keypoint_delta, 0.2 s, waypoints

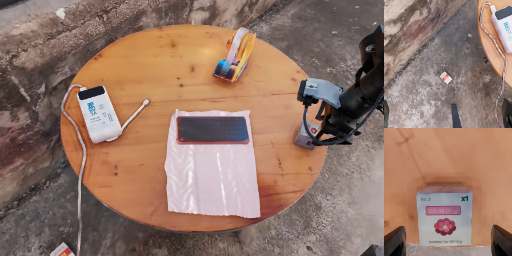R 307 476 354, -23 97 9, 36 0 93, 72. L -403 211 227, -3 88 47, 100 0 7, 98. Camera 529, 4 81 59, 100 -5 0

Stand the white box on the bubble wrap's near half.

R492524502501498501499501492 L500500500
